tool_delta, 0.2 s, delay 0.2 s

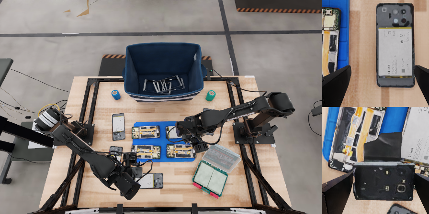R 155 843 213, -12 99 -3, -26 0 97, 66. L -121 835 39, 37 93 0, 2 0 -100, 69. Camera 928, -1 91 42, 100 1 0

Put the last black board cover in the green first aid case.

R505391473506500450494 L467430421500488500499
